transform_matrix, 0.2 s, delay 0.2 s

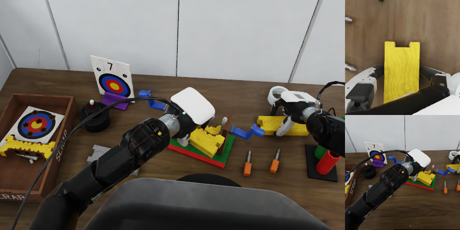R 585 -276 25, 0 35 -94, 100 4 1, 55, tips -5 102 187, -5 176 181, -14 122 115, -33 124 111, -52 128 109. L 451 -21 154, 14 -12 -98, 69 -70 18, 46, tips 10 109 183, 8 173 178, 17 123 114, 36 124 110, 55 128 108. Camera -3 21 815, 61 2 -79, 4 -100 0
right matrix: -0.042 0.999 -0.002 0.585 0.935 0.040 0.353 -0.276 0.353 0.013 -0.936 0.025; gripper: 0.055; thumb: -0.005 0.102 0.187; index: -0.005 0.176 0.181; middle: -0.014 0.122 0.115; ring: -0.033 0.124 0.111; little: -0.052 0.128 0.109
left matrix: 0.709 0.690 0.145 0.451 0.705 -0.700 -0.116 -0.021 0.021 0.184 -0.983 0.154; gripper: 0.046; thumb: 0.010 0.109 0.183; index: 0.008 0.173 0.178; middle: 0.017 0.123 0.114; ring: 0.036 0.124 0.110; little: 0.055 0.128 0.108

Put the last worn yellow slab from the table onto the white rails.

right matrix: -0.043 0.999 -0.002 0.585 0.935 0.041 0.353 -0.276 0.353 0.013 -0.936 0.025; gripper: 0.038
left matrix: 0.585 0.803 0.114 0.504 0.810 -0.573 -0.123 -0.032 -0.033 0.164 -0.986 0.191; gripper: 0.025; thumb: 0.010 0.108 0.183; index: 0.008 0.174 0.178
